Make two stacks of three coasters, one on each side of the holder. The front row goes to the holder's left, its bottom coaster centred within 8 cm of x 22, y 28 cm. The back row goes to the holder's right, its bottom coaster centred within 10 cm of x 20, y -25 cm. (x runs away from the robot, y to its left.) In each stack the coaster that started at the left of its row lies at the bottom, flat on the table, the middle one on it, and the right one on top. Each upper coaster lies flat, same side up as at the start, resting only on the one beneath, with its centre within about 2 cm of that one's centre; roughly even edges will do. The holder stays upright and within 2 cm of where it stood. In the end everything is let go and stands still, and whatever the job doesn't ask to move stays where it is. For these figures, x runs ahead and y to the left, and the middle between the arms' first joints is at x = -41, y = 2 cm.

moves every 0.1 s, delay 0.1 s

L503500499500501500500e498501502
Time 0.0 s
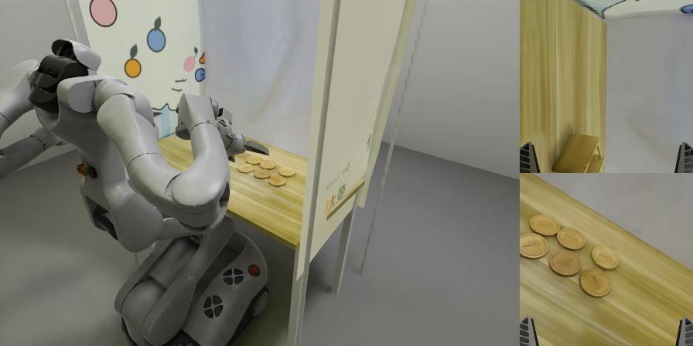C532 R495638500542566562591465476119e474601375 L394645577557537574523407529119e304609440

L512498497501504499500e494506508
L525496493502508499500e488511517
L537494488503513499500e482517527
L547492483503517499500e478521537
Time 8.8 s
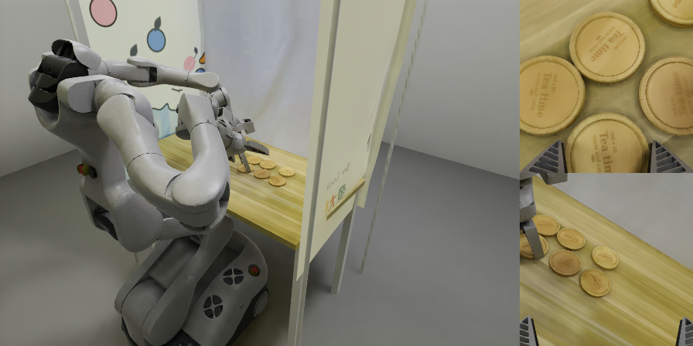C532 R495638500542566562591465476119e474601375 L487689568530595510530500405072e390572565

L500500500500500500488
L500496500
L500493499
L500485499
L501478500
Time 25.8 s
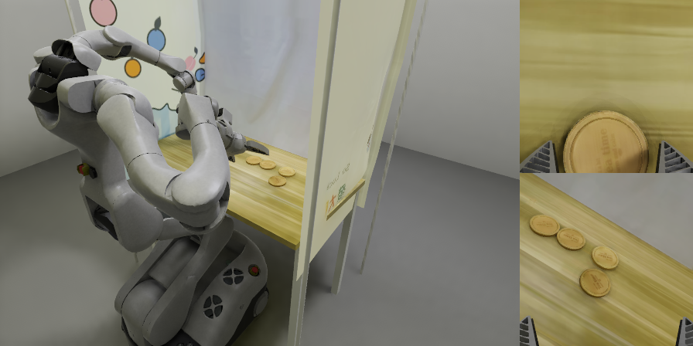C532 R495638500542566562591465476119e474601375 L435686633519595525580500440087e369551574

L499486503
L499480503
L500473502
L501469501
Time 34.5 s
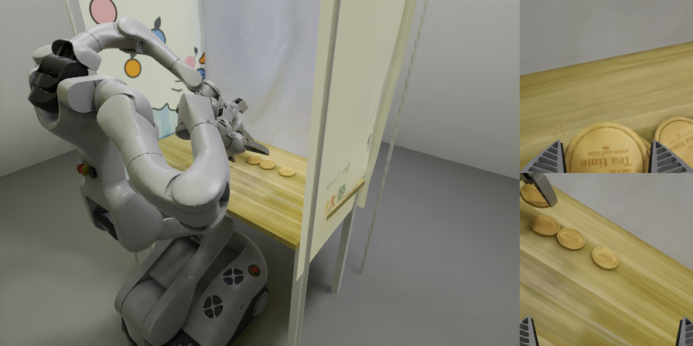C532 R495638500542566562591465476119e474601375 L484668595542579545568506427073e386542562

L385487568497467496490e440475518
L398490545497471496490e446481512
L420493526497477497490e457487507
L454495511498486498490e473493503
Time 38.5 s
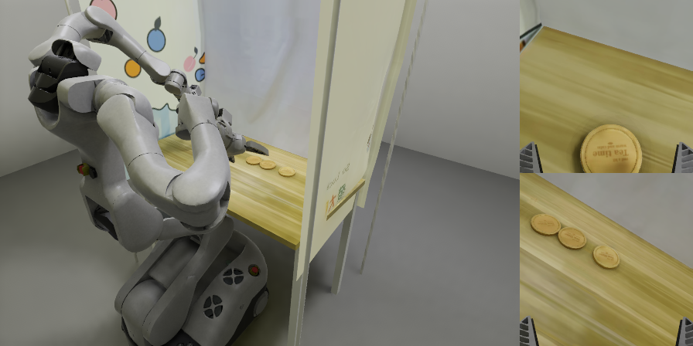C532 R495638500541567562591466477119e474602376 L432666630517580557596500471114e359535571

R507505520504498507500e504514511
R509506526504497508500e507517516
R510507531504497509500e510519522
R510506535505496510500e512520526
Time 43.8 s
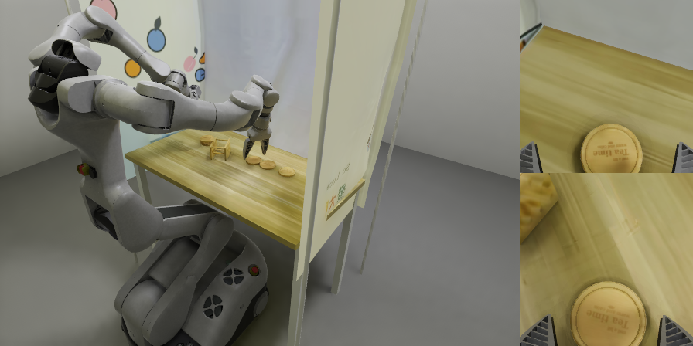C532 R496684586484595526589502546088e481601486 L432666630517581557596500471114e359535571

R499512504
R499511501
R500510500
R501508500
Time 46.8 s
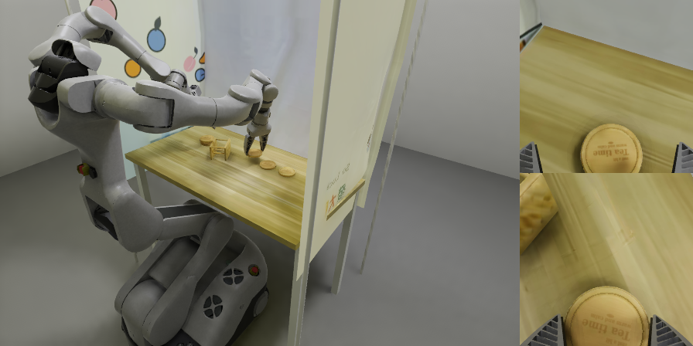C532 R496680587485596526588501547072e483597487 L432666630517581557596500471114e359535571

R498500499
R498500499
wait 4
R509501496e505499496
R532502483500500499490e517496486
R563503466499500497490e531491472
R586503448499501496490e540486459
R596499435500504497490e543482448
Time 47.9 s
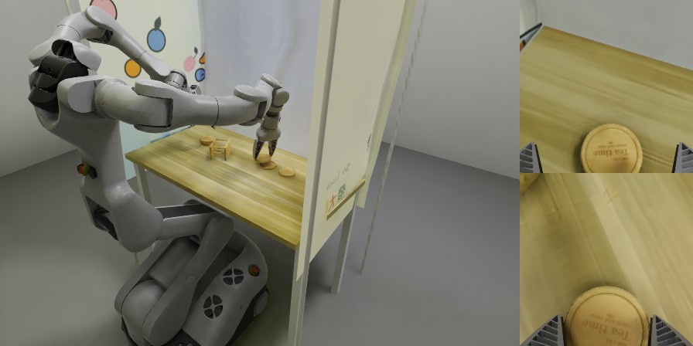C532 R510682577486596523588501547072e490595480 L432666630517581557596500471114e359535571

R591497426501506499490e540481441
R579494429503506501490e531482442
R560493440503506501490e521486451
R538493462503504500490e511491469
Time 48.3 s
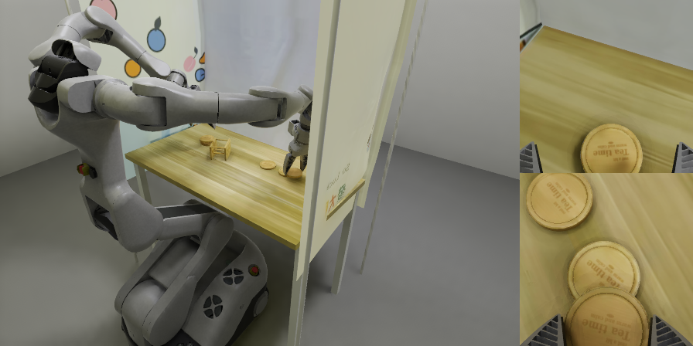C532 R541683548487596524591502541072e504589460 L432666630517581557596500471114e359535571

R516496485e504496486
R505498498
R501499502
R502499502
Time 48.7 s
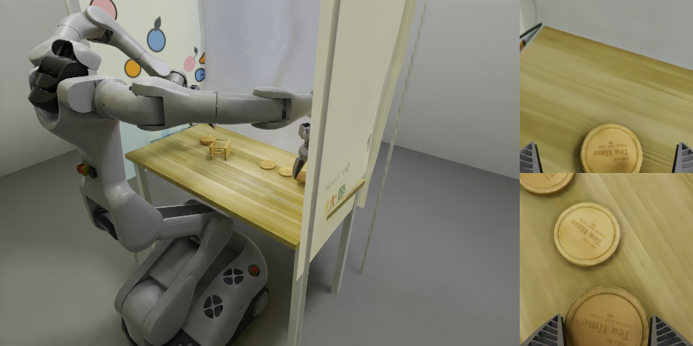C532 R547682541487596526592502539072e507587453 L432666630517581557596500471114e359535571

R502499502
R502499501
hold
hold
hold
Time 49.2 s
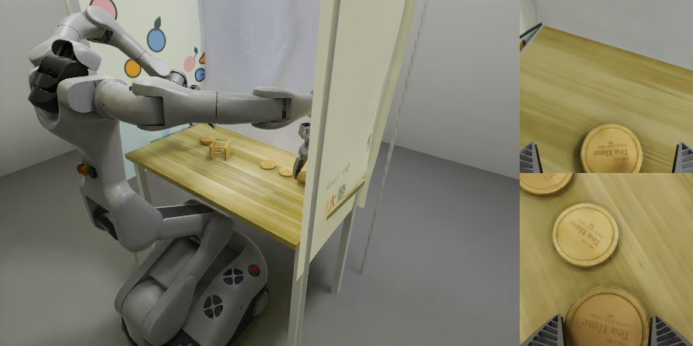C532 R548682542487595527592501539072e507587453 L432666630517581557596500471114e359535571

R500505500
R500510500
R499513499
R498510499
R498509499
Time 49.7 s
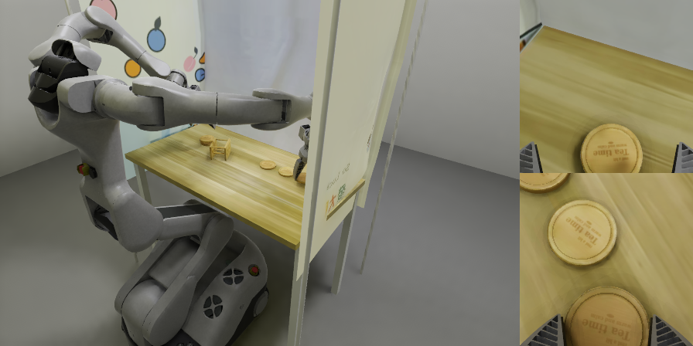C532 R548685542488595527592501539072e506588453 L432666630517581557596500471114e359535571

R499510499
R499510499
R498507500
R498505500
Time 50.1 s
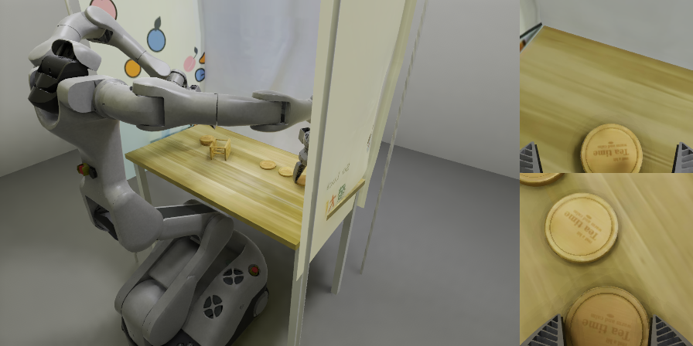C532 R548688542488596527592501539072e506590453 L432666630517581557596500471114e359535571

R499505500
R499504500500500501518
R499503500500500501518
R497498499500500501514
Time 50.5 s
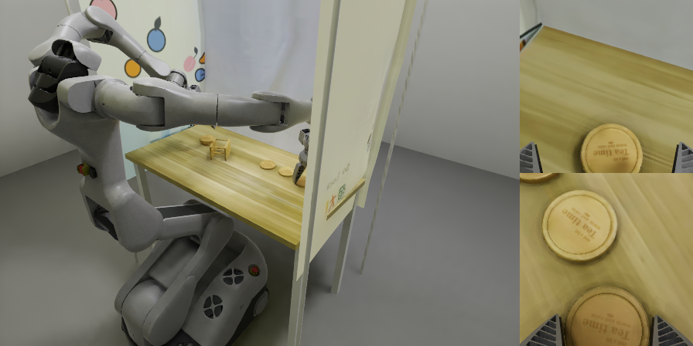C532 R549689542488595527592501539081e505590454 L432666630517581557596500471114e359535571

R497494499
R498489499
R499485500
R500487500
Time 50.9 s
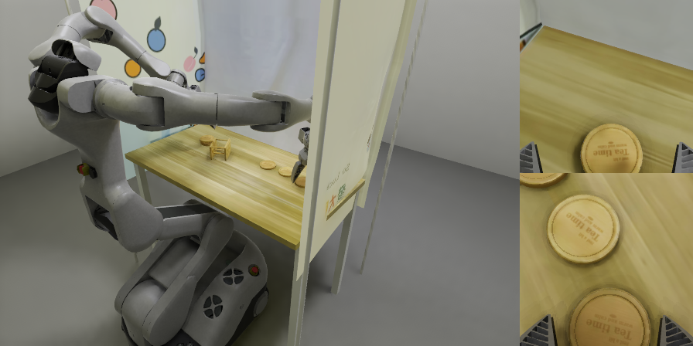C532 R548686542487595527592501539088e506589453 L432666630517581557596500471114e359535571

R500493499
R500498498e501494500
hold
R502496503
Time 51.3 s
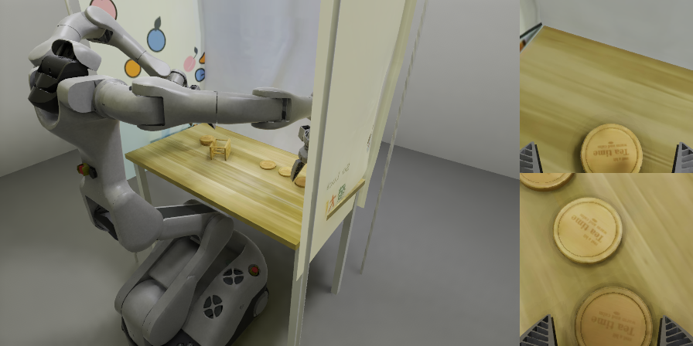C532 R547684541486595527592502539088e506587453 L432666630517581557596500471114e359535571

R500498502
hold
hold
hold
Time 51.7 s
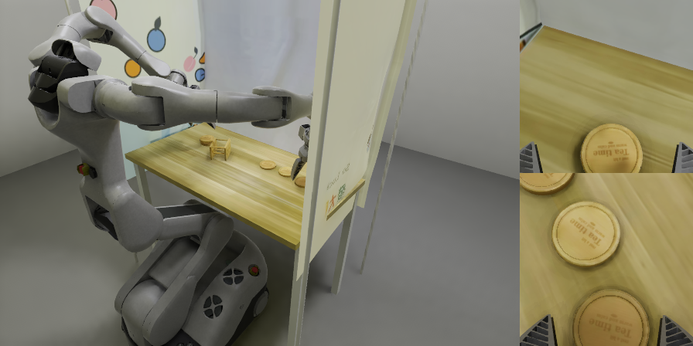C532 R548684542487595527592502539088e506586454 L432666630517581557596500471114e359535571

hold
R492500510e499498506
R471499534501498501500e496495521
R445497559501495502500e491489537
R431494570501494501500e486484548
R431491567500494498500e482480548
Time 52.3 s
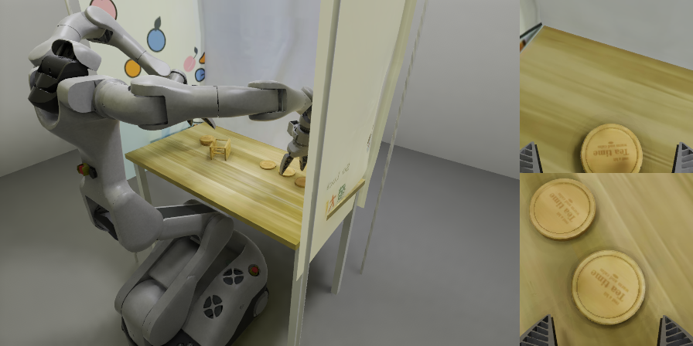C532 R533684556484595527591504542088e504584462 L432666630517581557596500471114e359535571

R443492551499495497500e482481541
R464493531499496497500e487486527
R486495514500498498500e494493512
R498498503
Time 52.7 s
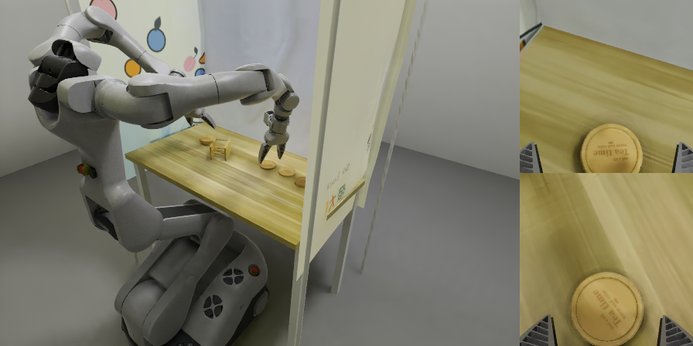C532 R513682574484595526588502547088e499578475 L432666630517581557596500471114e359535571

hold
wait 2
R499505503
R497509507
R494511506
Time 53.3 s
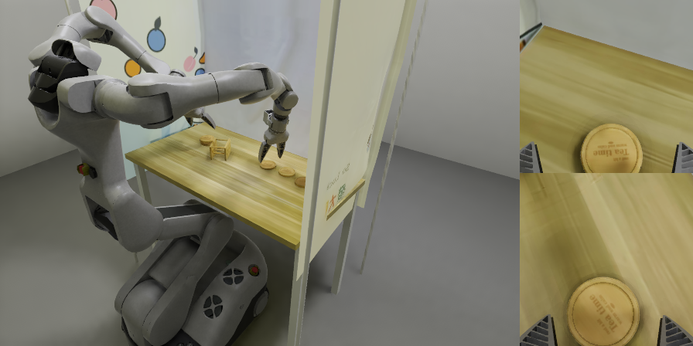C532 R514682575486595526589501546088e498578477 L432666630517581557596500471114e359535571

R492511505
R493511505
R494508503
R496508501
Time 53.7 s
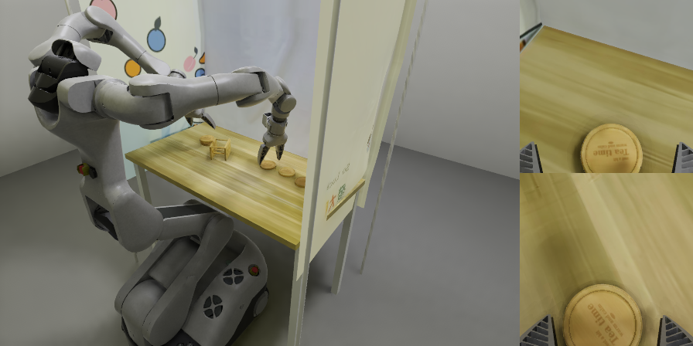C532 R513686577486596526589501546088e495581479 L432666630517581557596500471114e359535571

R497508500
R497508500
R497508500
R497504501500499500496
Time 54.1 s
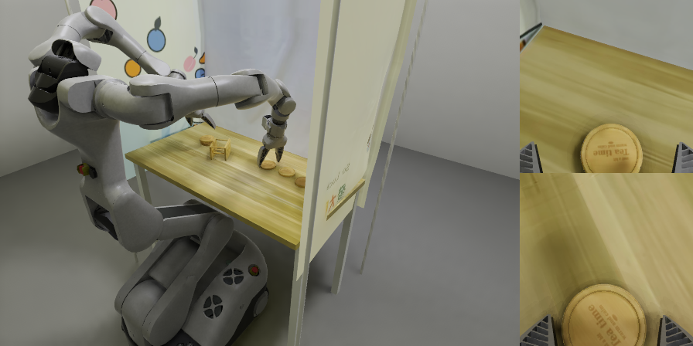C532 R512689577485595526589501546088e495583480 L432666630517581557596500471114e359535571

R498501501
R499500501500499500491
R499500501500499500494
R498501500
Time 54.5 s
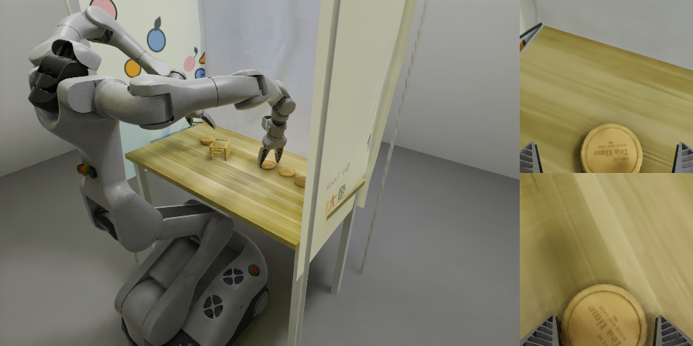C532 R512689577485596526589501546079e494584480 L432666630517581557596500471114e359535571

R498501500
R498501500
R498501499
R498501500500500501480
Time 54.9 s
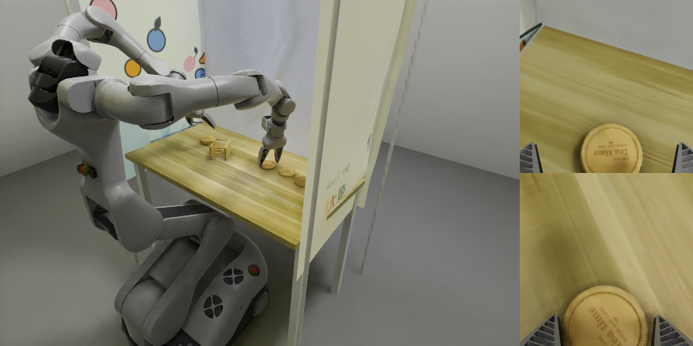C532 R512689577485596526588501547078e494584480 L432666630517581557596500471114e359535571

R499500500500500500480
R500500500500500500487
R500500500500500500488
R500500500500500500488
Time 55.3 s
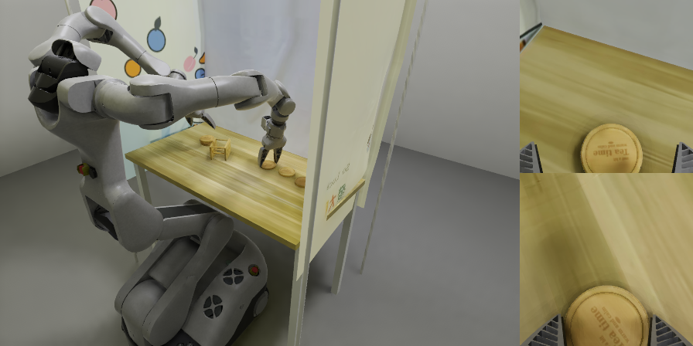C532 R512689577485595526588501547072e494584480 L432666630517581557596500471114e359535571

R500497500
R500493500
R500489500
R501487500
R501484501
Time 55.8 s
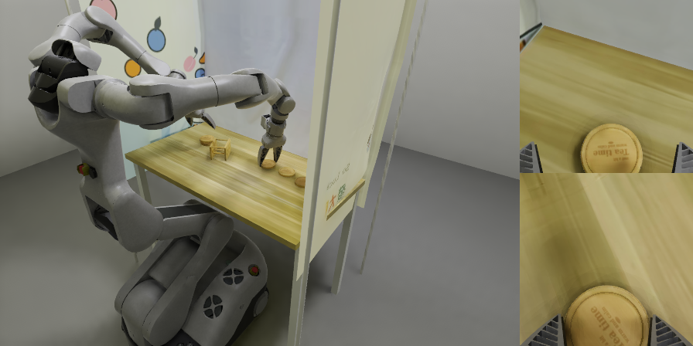C532 R511687577485596525588501547072e495582480 L432666630517581557596500471114e359535571

R501483501
R501486501
R501492501
R500497500
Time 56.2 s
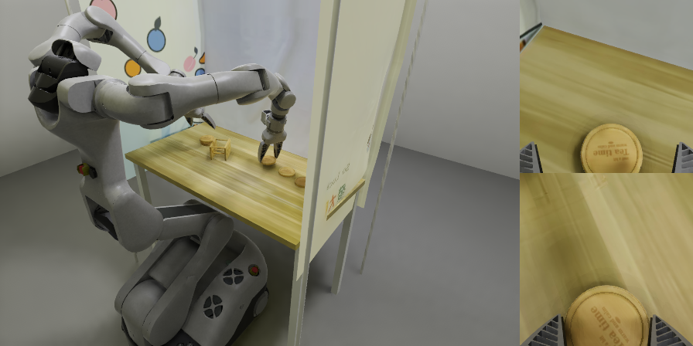C532 R512683577485596525588501547072e496579479 L432666630517581557596500471114e359535571

hold
R501498500
R501497501
R501497501
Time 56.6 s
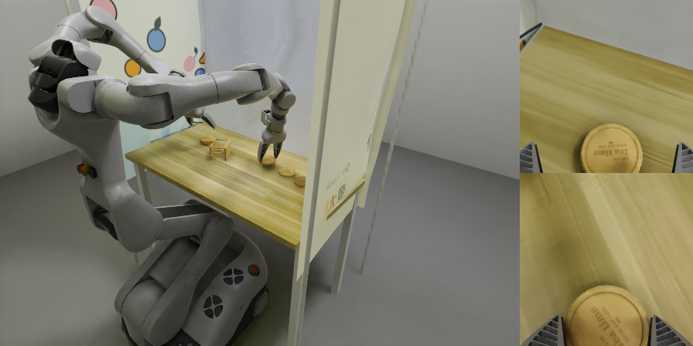C532 R511683577485596525588501547072e496579479 L432666630517581557596500471114e359535571

hold
hold
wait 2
R516500491500501500490e505498493
R553499465500503499490e517492474
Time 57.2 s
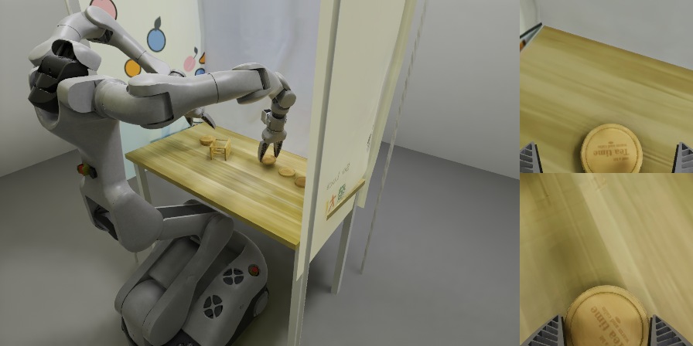C532 R512682576485596525588502547072e497578477 L432666630517581557596500471114e359535571

R587496432500505498490e529485451
R596493409501506499490e531482435
R577494407502506501490e524485435
R545495435502504502490e513491454
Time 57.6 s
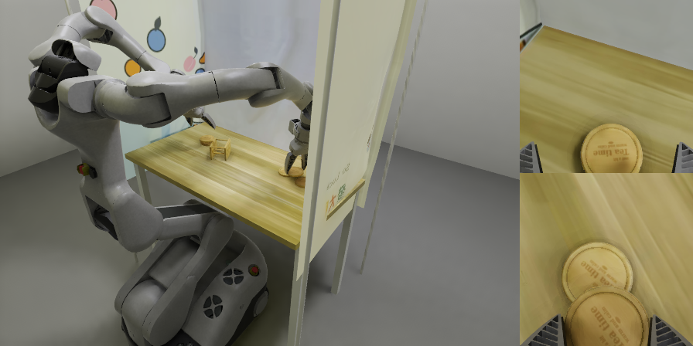C532 R543683547488596525591500541072e506574461 L432666630517581557596500471114e359535571

R517496473e504496481
R503497496
hold
hold
